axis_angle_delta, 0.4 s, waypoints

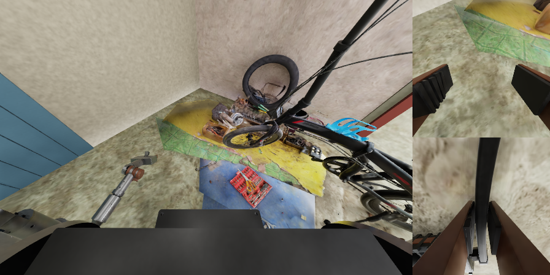R 144 -826 25, 0 0 -100, 39 -92 0, 13. L 651 455 220, 73 0 -68, 1 -100 1, 72. Base. Camera 154 0 1004, 66 2 -75, 0 -100 -2

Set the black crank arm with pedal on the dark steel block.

right position: -6.5 1.0 11.0; rotation: 0.01 0.01 -1.00 25.8; gripper: 0.0
left position: 0.0 0.0 0.0; rotation: 0.32 0.81 -0.50 0.1
base: 0.0 0.0 0.0
